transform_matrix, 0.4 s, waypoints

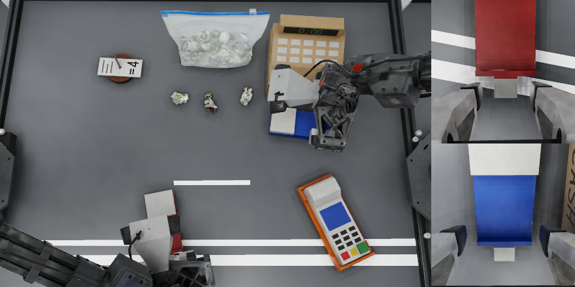R 116 -213 37, 1 -1 -100, 99 -13 1, 64. L -145 74 26, 34 8 -94, 21 -98 -1, 42. Camera -158 -16 826, 28 1 -96, 0 -100 -1
right matrix: 0.127 0.992 0.005 0.116 0.992 -0.127 -0.012 -0.213 -0.011 0.007 -1.000 0.037; gripper: 0.064
left matrix: 0.917 0.211 0.338 -0.145 0.195 -0.977 0.081 0.074 0.348 -0.008 -0.938 0.026; gripper: 0.042

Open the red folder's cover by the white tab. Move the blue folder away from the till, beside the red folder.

right matrix: 0.134 0.991 0.002 0.114 0.991 -0.134 -0.015 -0.215 -0.015 0.004 -1.000 0.011; gripper: 0.065
left matrix: 0.917 0.203 0.343 -0.148 0.186 -0.979 0.081 0.074 0.352 -0.011 -0.936 0.023; gripper: 0.000
